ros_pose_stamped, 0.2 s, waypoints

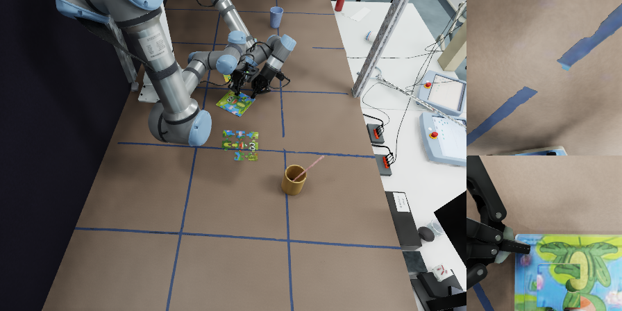R 367 -79 43, 0 0 -100, -51 -86 0, 12. L 450 -77 19, -49 -43 -76, 66 -75 0, 0. Camera 408 -1134 1004, -3 57 -82, 100 5 0
right_pose: {position: {x: 0.3673, y: -0.0787, z: 0.0428}, orientation: {x: -0.964, y: 0.266, z: 0.002, w: 0.000}}
right_gripper: {position: 0.0120}
left_pose: {position: {x: 0.4496, y: -0.0766, z: 0.0187}, orientation: {x: 0.878, y: 0.328, z: -0.325, w: 0.124}}
left_gripper: {position: 0.0000}

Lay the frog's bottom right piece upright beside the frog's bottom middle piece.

right_pose: {position: {x: 0.3672, y: -0.1061, z: 0.0868}, orientation: {x: -0.940, y: 0.341, z: 0.002, w: 0.000}}
right_gripper: {position: 0.0001}
left_pose: {position: {x: 0.4488, y: -0.0736, z: 0.0148}, orientation: {x: 0.878, y: 0.330, z: -0.325, w: 0.120}}
